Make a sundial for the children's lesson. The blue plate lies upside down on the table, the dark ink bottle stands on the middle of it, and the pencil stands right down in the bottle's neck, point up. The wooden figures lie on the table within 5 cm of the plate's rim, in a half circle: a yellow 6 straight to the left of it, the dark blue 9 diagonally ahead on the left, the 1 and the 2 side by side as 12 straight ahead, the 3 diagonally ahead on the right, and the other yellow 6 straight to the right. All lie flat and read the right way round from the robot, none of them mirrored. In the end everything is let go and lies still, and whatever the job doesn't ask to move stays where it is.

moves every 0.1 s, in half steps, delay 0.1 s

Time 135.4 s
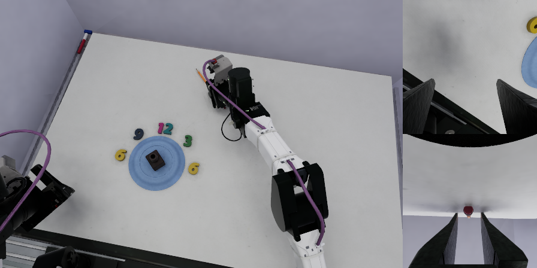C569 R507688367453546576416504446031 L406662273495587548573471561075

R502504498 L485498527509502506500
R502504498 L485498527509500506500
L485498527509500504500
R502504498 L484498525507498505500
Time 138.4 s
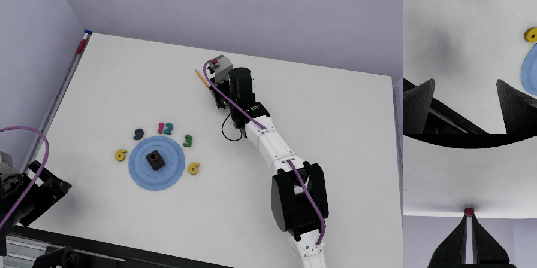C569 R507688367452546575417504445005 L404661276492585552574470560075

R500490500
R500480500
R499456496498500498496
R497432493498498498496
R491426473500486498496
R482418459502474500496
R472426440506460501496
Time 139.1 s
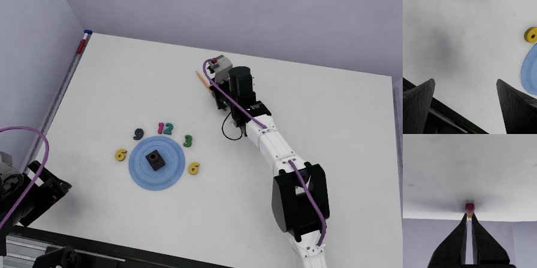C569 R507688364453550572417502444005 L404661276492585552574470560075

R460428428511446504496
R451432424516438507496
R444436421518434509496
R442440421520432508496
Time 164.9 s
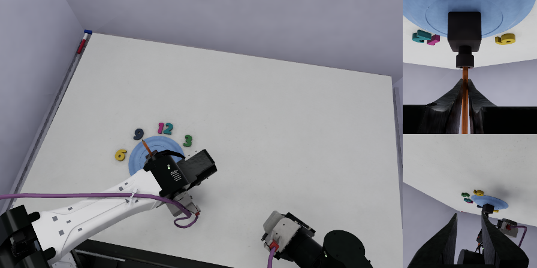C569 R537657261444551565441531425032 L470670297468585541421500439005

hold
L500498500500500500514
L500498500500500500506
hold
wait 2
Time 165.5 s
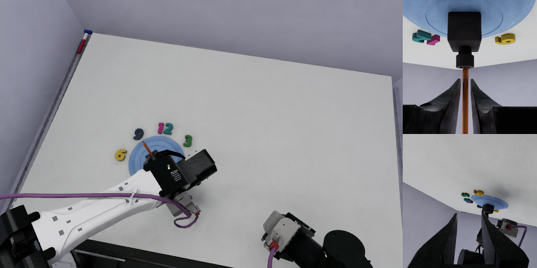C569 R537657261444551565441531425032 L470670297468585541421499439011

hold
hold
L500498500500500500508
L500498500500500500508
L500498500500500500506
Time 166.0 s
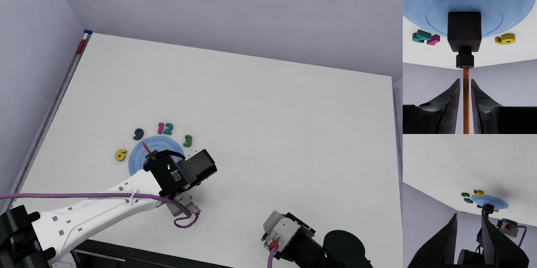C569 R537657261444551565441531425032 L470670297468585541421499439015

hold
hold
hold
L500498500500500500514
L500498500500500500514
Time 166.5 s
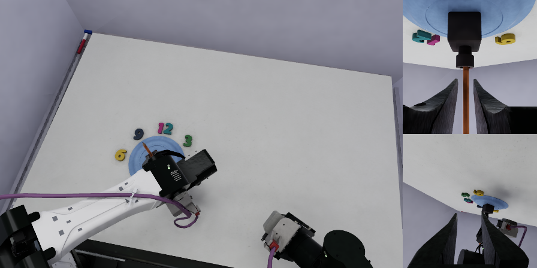C569 R537657261444551565441531425032 L470670297468585541421499439020

L500498500500500500510
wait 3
L505498493
L510496486
L521490472
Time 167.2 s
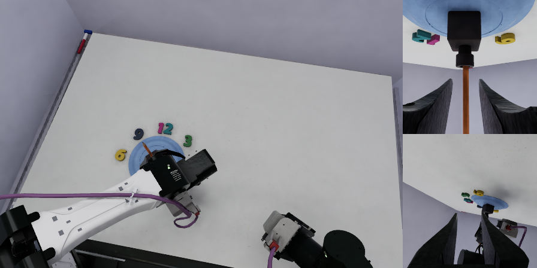C569 R537657261444551565441531425032 L470669297467585541421499439031

L530486456
L540478442
L535480438
L519486452498494502500
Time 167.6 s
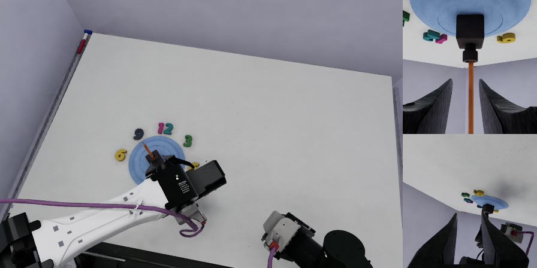C569 R537657261444551565441531425032 L475666292469585542420501440031

L517478450498492502500
L518468446497492505500
L521468449496494503500
L516474454496494503500
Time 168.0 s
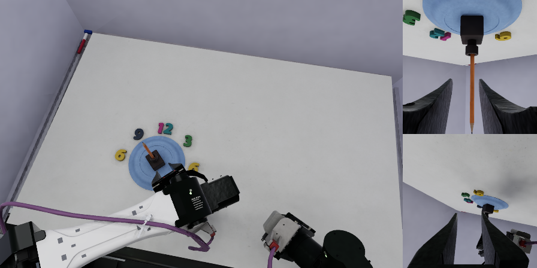C569 R537657261444551565441531425032 L481660285470585543420502441031

L496492468497492505500
L488502482495492507500
L490508488497494505500
L494508491
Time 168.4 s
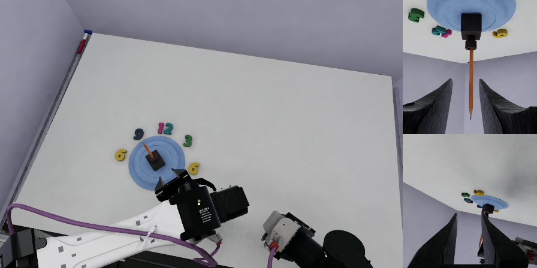C569 R537657261444551565441531425032 L483657281469585543420501440031

L498508490
L499508492
L499508492
L499508494
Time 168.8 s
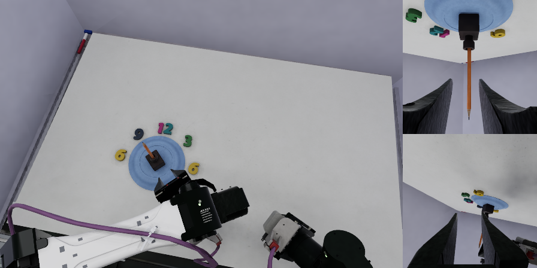C569 R537657261444551565441531425032 L482657281468585542421501439031

L499506496
L498504498
L498504498
hold
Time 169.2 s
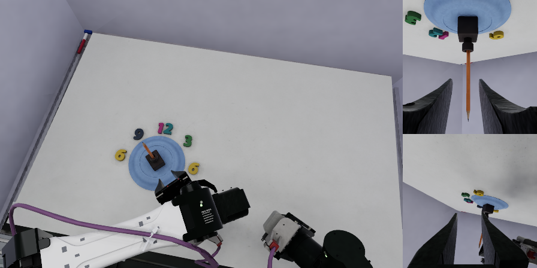C569 R537657261444551565441531425032 L482658280468585541421500438031

hold
hold
hold
hold
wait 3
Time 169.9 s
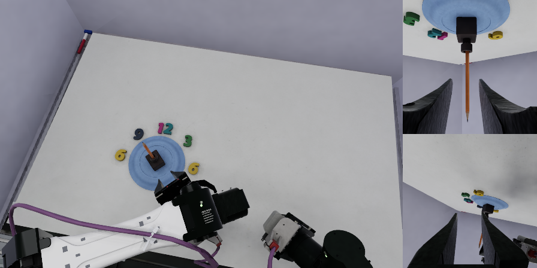C569 R537657261444551565441531425032 L482658280467585541421500438031

hold
hold
hold
hold
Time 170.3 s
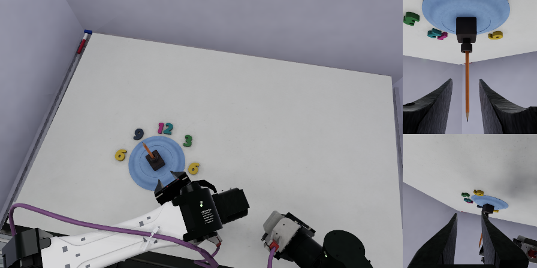C569 R537657261444551565441531425032 L482658280467585541421499438031

done
